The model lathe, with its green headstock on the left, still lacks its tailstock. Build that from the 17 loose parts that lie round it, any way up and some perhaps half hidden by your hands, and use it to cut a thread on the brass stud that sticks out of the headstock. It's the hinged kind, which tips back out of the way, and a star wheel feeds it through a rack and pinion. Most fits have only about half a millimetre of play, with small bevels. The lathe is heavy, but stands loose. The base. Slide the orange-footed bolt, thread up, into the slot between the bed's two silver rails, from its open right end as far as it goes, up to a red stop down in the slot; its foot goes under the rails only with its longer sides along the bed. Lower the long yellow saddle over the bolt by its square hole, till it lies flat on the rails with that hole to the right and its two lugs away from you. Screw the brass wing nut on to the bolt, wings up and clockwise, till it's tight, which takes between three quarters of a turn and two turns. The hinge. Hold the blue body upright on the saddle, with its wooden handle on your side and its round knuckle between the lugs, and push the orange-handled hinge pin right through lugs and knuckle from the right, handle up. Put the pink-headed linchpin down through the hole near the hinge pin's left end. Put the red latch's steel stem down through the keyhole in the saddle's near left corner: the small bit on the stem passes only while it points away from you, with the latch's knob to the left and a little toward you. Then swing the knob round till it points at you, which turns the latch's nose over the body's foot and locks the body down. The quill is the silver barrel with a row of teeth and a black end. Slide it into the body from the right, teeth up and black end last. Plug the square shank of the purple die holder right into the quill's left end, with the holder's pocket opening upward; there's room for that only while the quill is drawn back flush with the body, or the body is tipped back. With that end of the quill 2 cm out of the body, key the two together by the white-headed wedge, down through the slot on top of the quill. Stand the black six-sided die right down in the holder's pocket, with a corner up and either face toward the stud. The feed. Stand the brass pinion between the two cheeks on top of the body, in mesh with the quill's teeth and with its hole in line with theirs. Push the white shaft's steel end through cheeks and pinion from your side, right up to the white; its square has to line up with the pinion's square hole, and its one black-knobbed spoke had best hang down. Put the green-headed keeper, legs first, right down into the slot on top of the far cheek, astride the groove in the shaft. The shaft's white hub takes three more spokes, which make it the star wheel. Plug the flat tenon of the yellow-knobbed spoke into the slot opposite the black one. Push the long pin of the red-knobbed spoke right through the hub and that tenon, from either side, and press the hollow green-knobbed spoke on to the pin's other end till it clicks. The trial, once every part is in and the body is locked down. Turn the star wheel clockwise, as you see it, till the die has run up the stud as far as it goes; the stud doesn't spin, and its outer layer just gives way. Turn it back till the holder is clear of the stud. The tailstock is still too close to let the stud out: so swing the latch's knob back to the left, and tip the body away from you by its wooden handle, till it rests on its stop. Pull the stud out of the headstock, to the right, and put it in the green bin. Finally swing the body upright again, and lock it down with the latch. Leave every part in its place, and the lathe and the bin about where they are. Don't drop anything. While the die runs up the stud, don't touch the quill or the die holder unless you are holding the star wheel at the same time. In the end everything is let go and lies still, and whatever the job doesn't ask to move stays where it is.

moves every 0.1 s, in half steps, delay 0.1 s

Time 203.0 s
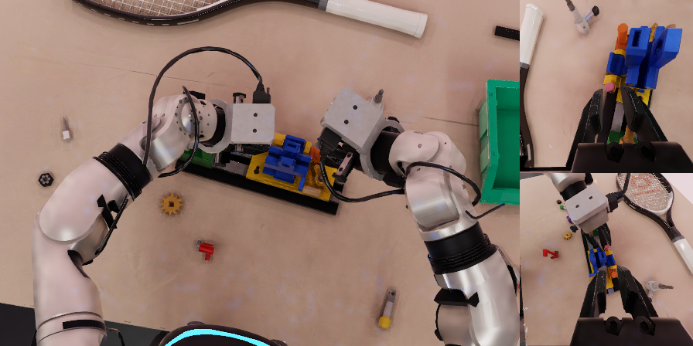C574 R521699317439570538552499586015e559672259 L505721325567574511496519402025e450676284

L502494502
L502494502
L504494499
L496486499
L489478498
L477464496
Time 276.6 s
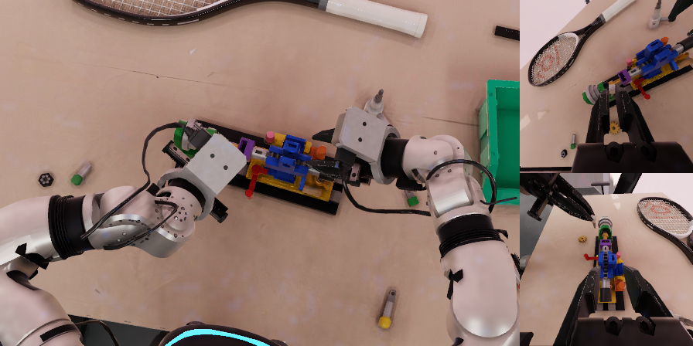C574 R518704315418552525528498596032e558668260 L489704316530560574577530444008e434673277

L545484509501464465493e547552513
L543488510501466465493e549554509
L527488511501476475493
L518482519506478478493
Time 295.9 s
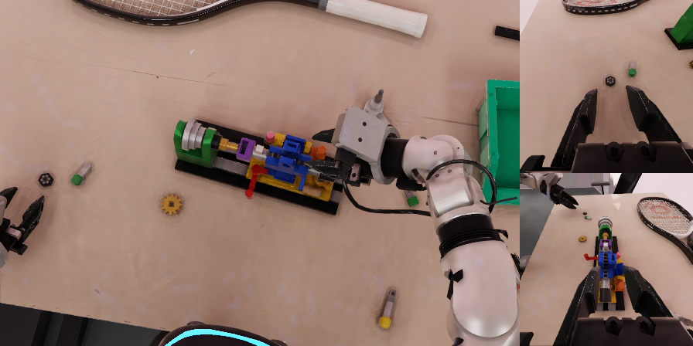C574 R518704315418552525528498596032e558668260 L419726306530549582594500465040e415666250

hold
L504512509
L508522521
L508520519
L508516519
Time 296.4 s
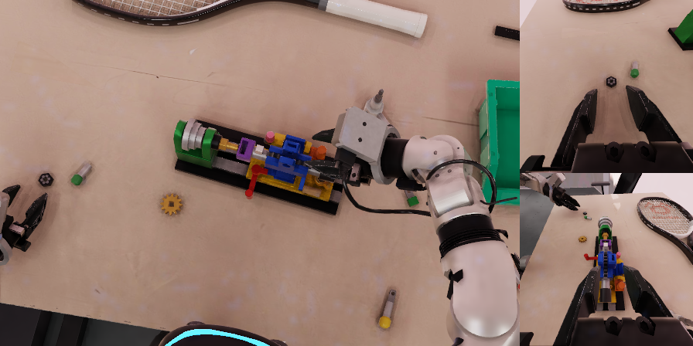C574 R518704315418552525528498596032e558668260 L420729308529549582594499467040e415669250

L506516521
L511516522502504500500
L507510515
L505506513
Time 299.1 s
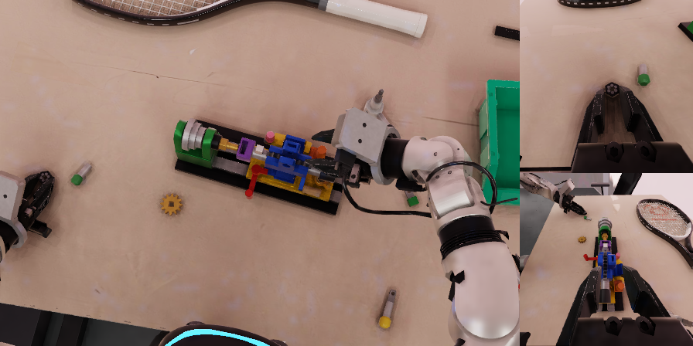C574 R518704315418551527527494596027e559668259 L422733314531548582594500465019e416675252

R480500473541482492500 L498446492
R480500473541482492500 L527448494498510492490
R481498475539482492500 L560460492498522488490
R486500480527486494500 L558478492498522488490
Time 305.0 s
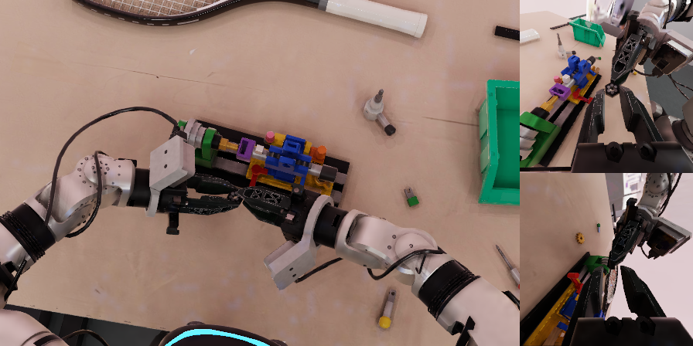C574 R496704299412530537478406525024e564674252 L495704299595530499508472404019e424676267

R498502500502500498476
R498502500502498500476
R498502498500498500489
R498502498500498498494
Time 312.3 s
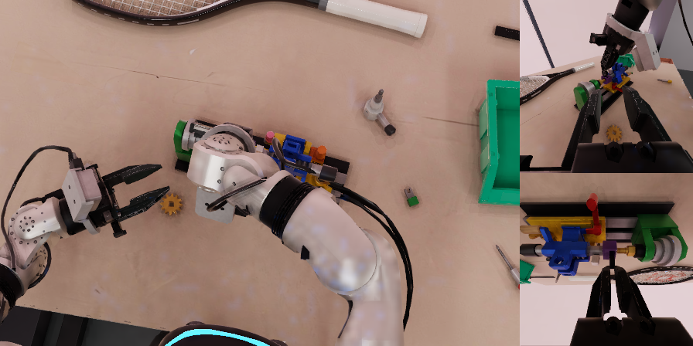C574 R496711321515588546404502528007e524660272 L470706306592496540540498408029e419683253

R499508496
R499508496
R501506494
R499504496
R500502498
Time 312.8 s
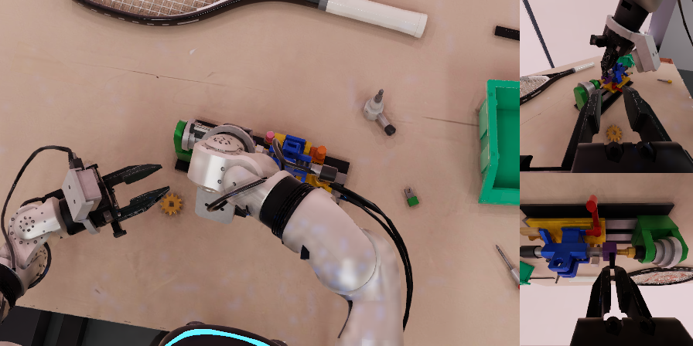C574 R496711321514588546404501528007e524660272 L470706306592496540540498408029e419683253

R502502498
hold
R500506498
R500508500
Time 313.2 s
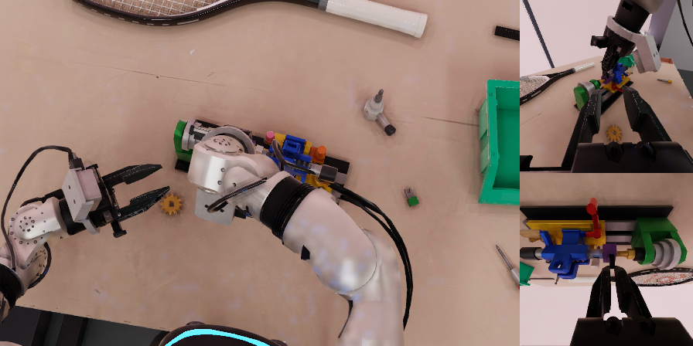C574 R496712320514588545404501527007e524660272 L470706306592496540540498408029e419683253

R500510500
R498510500
R498506500
hold
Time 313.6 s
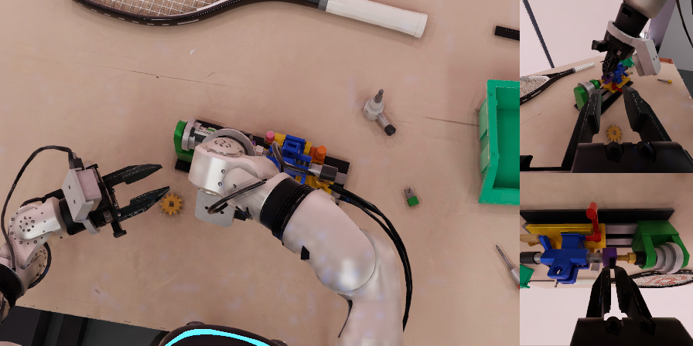C574 R496714320514589544404501528007e524661272 L470706306592496540540498408029e419683253

hold
hold
hold
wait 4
L495516497496504511525
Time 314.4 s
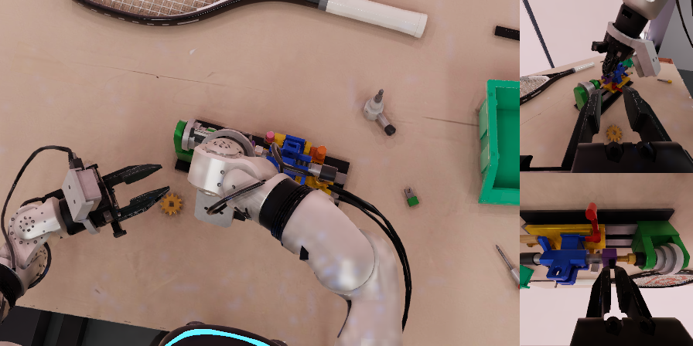C574 R496714320514588545404501528007e524661272 L470706306592496540540498408029e419682253

L488532492493508524525
R500500500500500500514 L484548489491512535514
R500500500500500500514 L482552489489512537500
R499490494500500500512 L482552489489512535500
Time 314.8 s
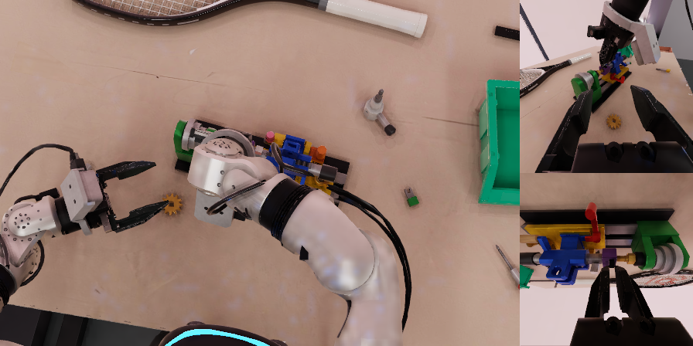C574 R496714320514588545404501528018e524661272 L468711305593512535535500406053e418680254

R498480490 L480552490489512537500
R494458483 L478552490489512537500
R492442479 L476554491489512537500
R498450480496512511500 L476554491487512537500
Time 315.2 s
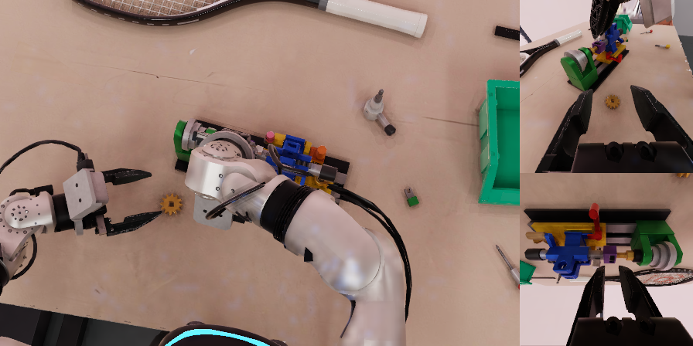C574 R496710318515588546404502527020e526659272 L466718303591530527528501404053e418678255

R505464485493522518500 L476552491487510537500
R515474491491532524500 L482536493491506526500
R515480493489536527500 L487520496495502513500
R517484493489538529500 L494508499
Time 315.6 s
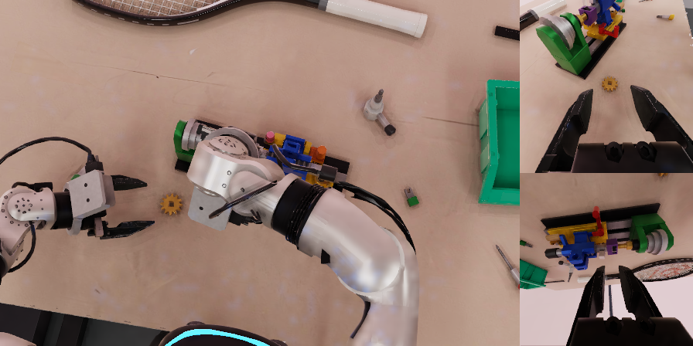C574 R498704316512591541409493542020e530656272 L463725301586547519522500402053e418677257

R516488491489536529500 L496502503
R517486493489536529500 L496502503
R515488493489536529500 L496502503
R515488493489536529500e523490493
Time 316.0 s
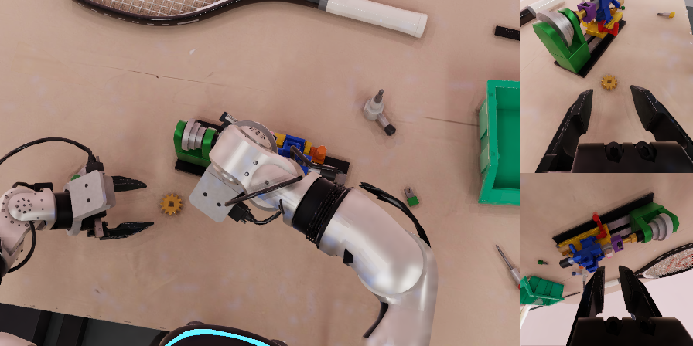C574 R501702315506594533422484561020e534656271 L462726302586548519522500402053e418677257

R517490493489538529500e525488493
R517492493489538529500
R517492494489536529500
R517492494490536531500
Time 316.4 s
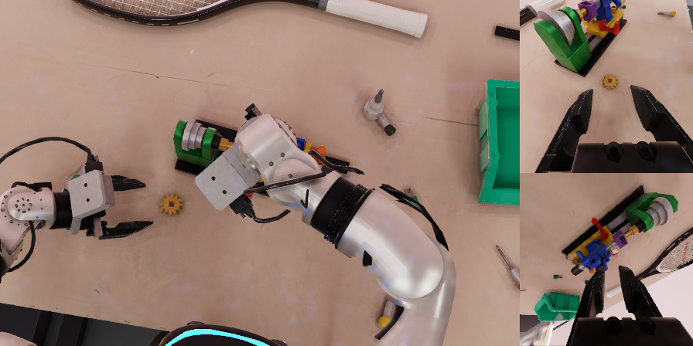C574 R505702314499596527441477578020e539655270 L462726302585548519522500403053e418677257

R515490495490536531500
R513490495490536531500
R513490495491536528500
R513490495491536528500
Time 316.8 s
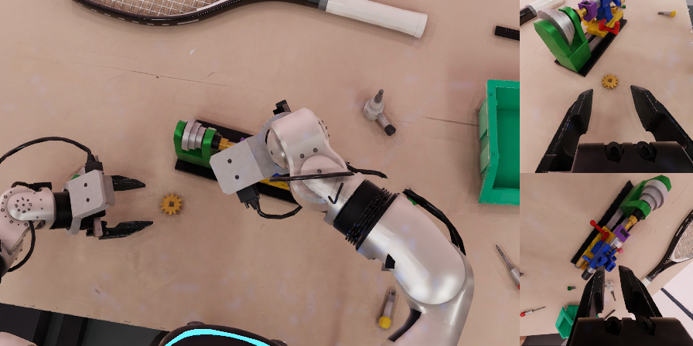C574 R509701314489597523464474590020e543657269 L462726302585548519522500403053e418677257

R515490495491536528500
R513492495490536531500
R515492495492536530500
R513492495492536530500
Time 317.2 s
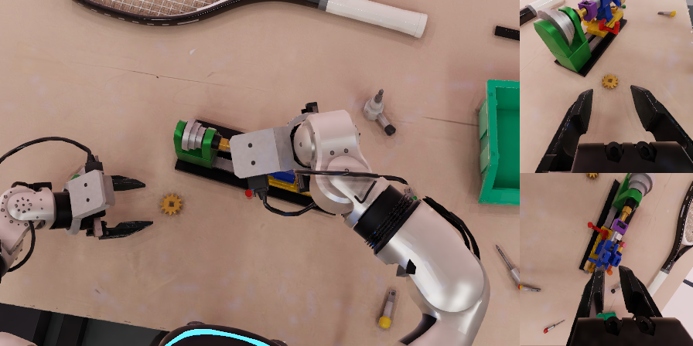C574 R513702313480595522488476596020e548659267 L462726302585548519522500403053e418677257

R514490497492536530500
R512492498492534530500
R514492497492534530500
R514492497491534528500
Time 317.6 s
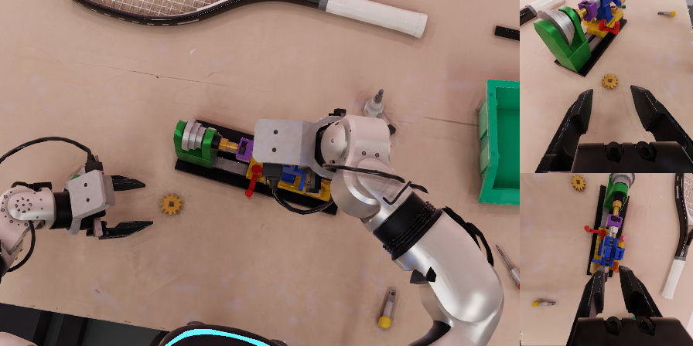C574 R516702312471593522510480597020e551661265 L462726302585548519522500403053e418677257

R514492497493536528500
R514492497493534528500
R512492498495530525500
R506490499496522521500
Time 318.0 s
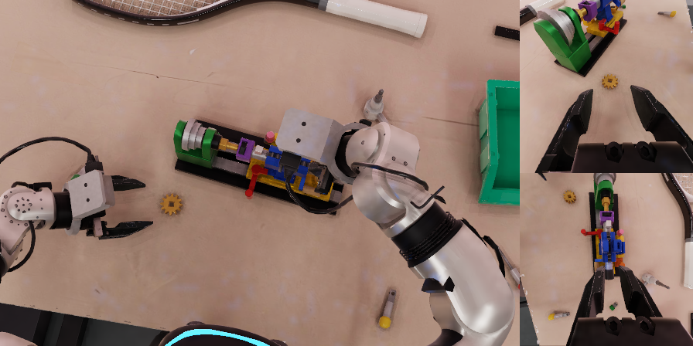C574 R520703312462589525536489593020e555664263 L462726302585548519522500403053e418677257

R506494499496520519500
R508496498496522519500
R510496500496524521500
R504492501499516515500
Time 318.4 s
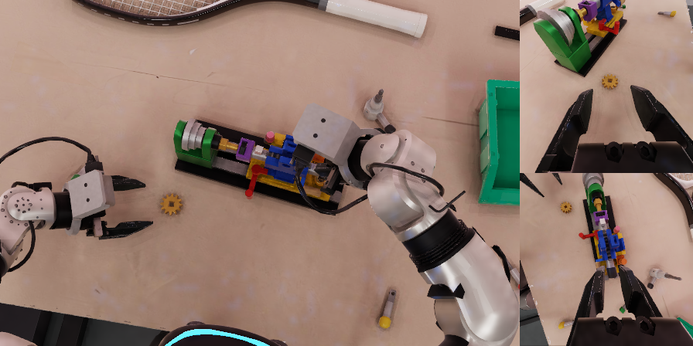C574 R522704311457586527549497587020e557667261 L462726302585548519522500403053e418677257

R498490500502506510500
R496488501
R496490499
R498490500
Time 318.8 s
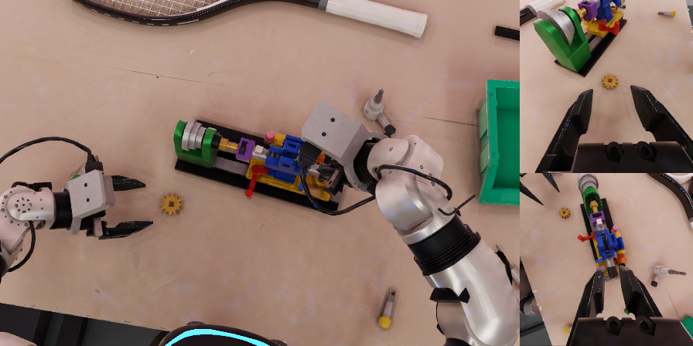C574 R522704311456585528552498586020e558668260 L462726302585548519522500403053e418677257

R496490501
R496494501
R498496500
hold
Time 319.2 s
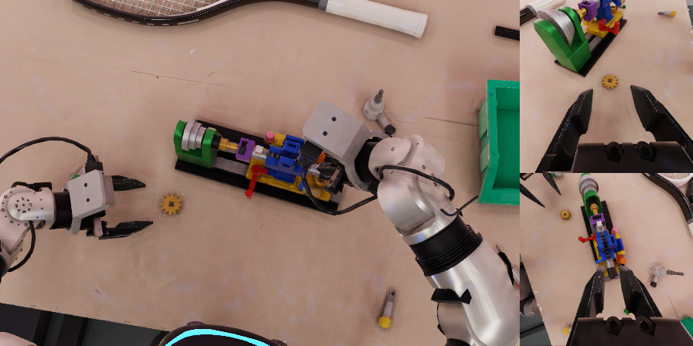C574 R522703312455584529551498586020e558668260 L462726302585548519522500403053e419677257

hold
hold
L513510504
L524520505
L519520504
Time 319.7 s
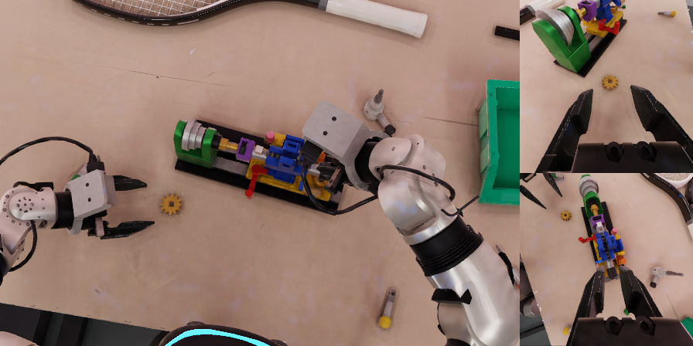C574 R522703312455584529551498586020e558668260 L465727302586547519522499402053e419678258

L515520503
L513518504500502502500
L517518505
L509514504
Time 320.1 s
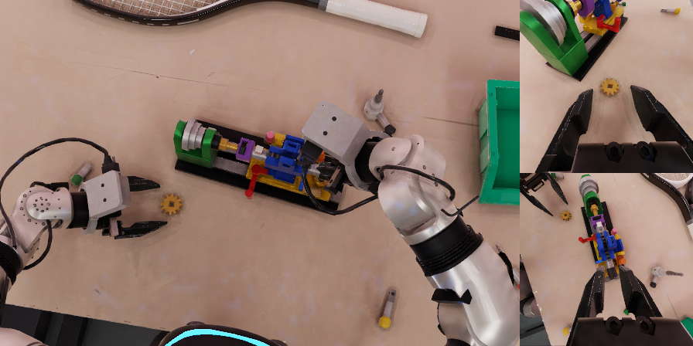C574 R522703312455584529551498586020e558668260 L467730303586548518521500402053e421681259

L509512502
L509512502
L511510502
L509510502
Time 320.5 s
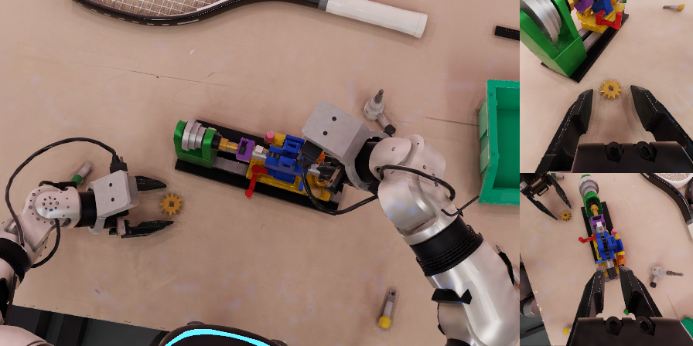C574 R522703312455584529551498586020e558668260 L469732303586548518521500402053e422683260

L511510502
L509510502
L504506501
hold
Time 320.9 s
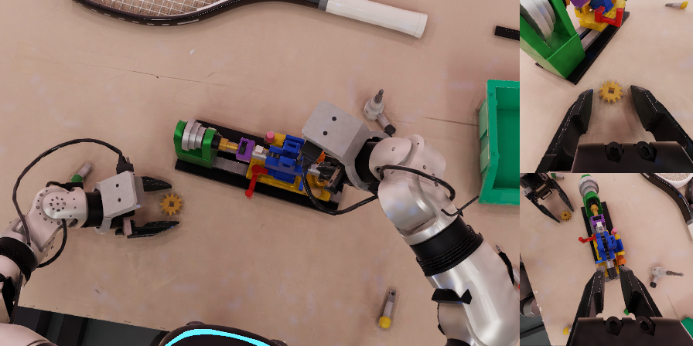C574 R522703312455584529551498586020e558668260 L470733303586548518521500402053e423684260

L502500502500500500460
L502500502500500500460
L502500500500500500460
L500500500500500500469
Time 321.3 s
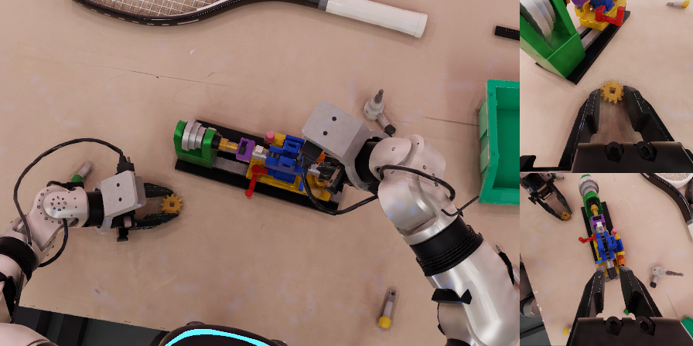C574 R522703312455584529551498586020e558668260 L471734304586548518521500402032e423684261

L500500500500500500469
L500500498500502500469
R504502497507500513500 L500486498
R507502495515500525500 L498474500
R507502495521500534500 L498454498
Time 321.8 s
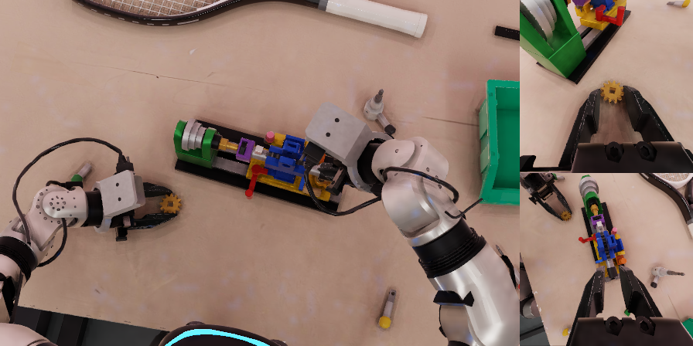C574 R523704311452582530552499585020e559669259 L470733303585549518520500402032e422683260

R502494498526498538500 L498438500
R500490498528496539500 L511438504509506502490
R504488497530496539500 L525450505516516509490
R502488500530498539500 L534462507524524516490
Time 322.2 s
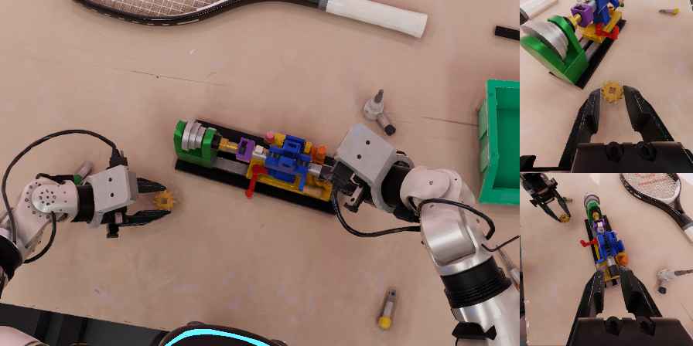C574 R525706309434564540552500585020e565678248 L471723303585551516516504401032e420676260

R504488499528498539500 L530472506525528524490
R508490500528500539500 L527476505526530525490
R508492498526498540500 L527480505526530525490
R509492496526500540500 L525482503526530525490
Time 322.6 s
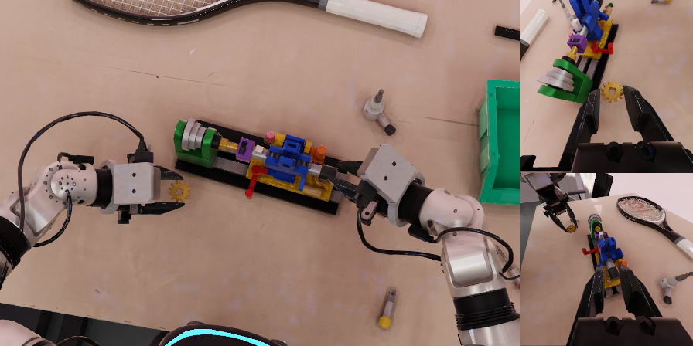C574 R526706308422541548552499585020e565685242 L476719305579560510497520402032e421673263

R511494496526500540500 L525482505526528525490
R511496494526500540500 L527482505525530524490
R513498493526500540500 L529482504525530524490
R511500494517500525500 L528482507527530523490
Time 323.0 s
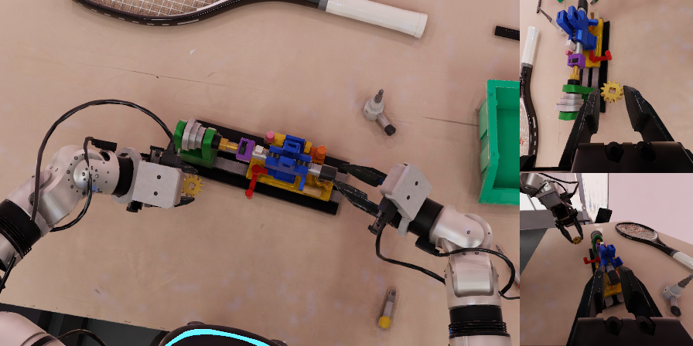C574 R527706308416518552552498585020e563691239 L480716306572569507479532408032e423671267

R507500496509500513500 L527482505527530525490
R501500496 L528484507527530525490
R497502496 L528482507526530525490
R495500497 L528484509525528524490
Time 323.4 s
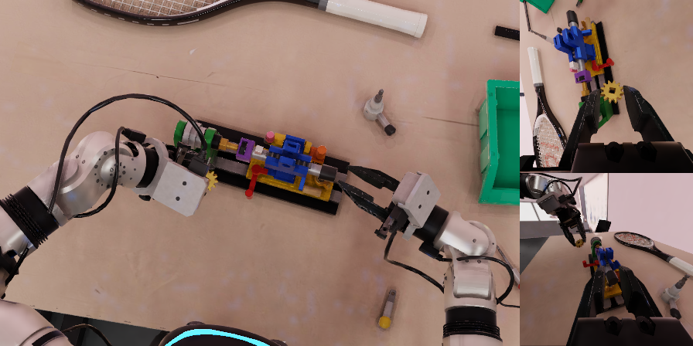C574 R529706307415509553553497585020e561694239 L486713307562579506454541421032e427670272

R495502497 L526484509527528523490
R495502497 L526484509527528523490
R497502496 L526482509527530525490
R497502496 L529482511527530525490
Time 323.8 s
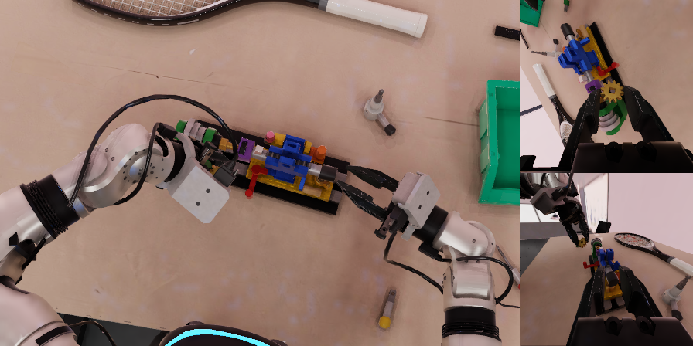C574 R529706307415508553553498585020e561694239 L490710308551585508436544437032e432669276

R498500498 L529484511527530525490
R498502498 L527484511527530523490
L527484511527528523490
L527482513529528523490
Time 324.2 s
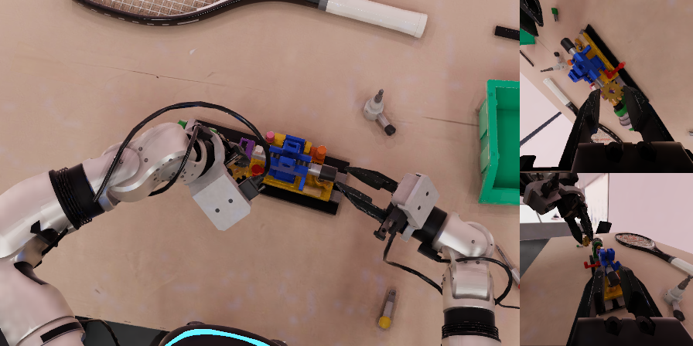C574 R529706307415508552552498585020e561694239 L495708309541591513420542458032e438667280

L527482513529530523490
L527484515529530525490
L527484515527530525490
L527484515529528523490
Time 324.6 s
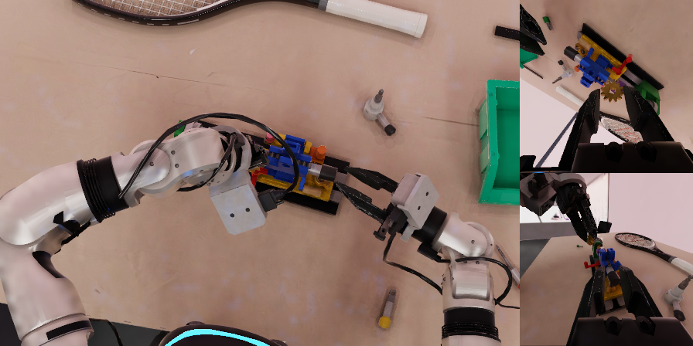C574 R529706307415508552552498585020e561694239 L500706311531593521408535481032e444665284

L527484515529528523490
L527484515529530523490
L529482514527530523490
L527484515527530525490
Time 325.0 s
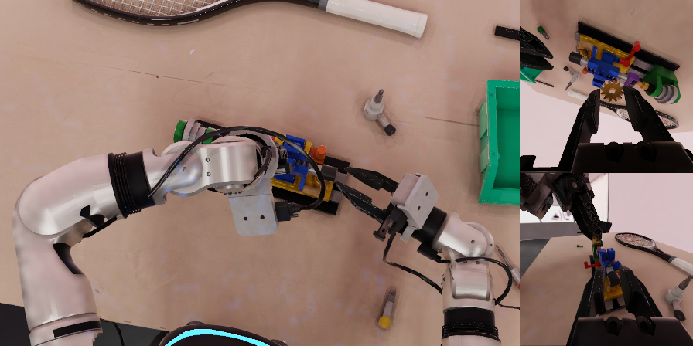C574 R529706307415508552552498585020e561694239 L505704312523593530403523502032e451662286

L529484514529528525490
L519488513521518514490
L517490513519516513490
L517490513517518513490
